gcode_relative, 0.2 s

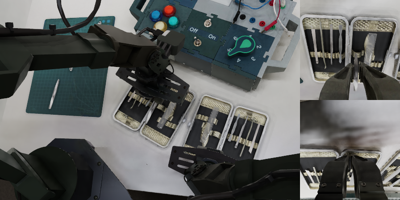R 73 0 16, 30 1 -95, 22 97 8, 0. L 196 116 61, -10 5 -99, -43 -90 0, 6. Camera -4 -1 712, 28 19 -94, 5 -98 -18

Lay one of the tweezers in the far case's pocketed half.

T1 G91 G1 X0.6 Y0.0 Z0.0
T2 G91 G1 X-13.1 Y-24.7 Z0.6 A-0.1 B-0.2 C0.8 S2.3
